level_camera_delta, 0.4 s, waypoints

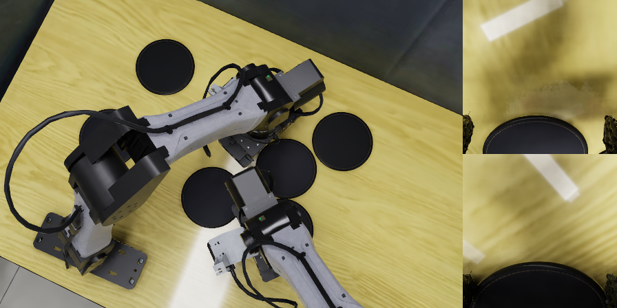R 56 1045 65, -2 100 0, -40 -1 92, 94. L 51 1019 249, 2 100 1, 72 -2 69, 94. Camera 1059, 0 98 21, 100 0 0

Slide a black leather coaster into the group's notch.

R553499520500524498500 L497516490499500502500
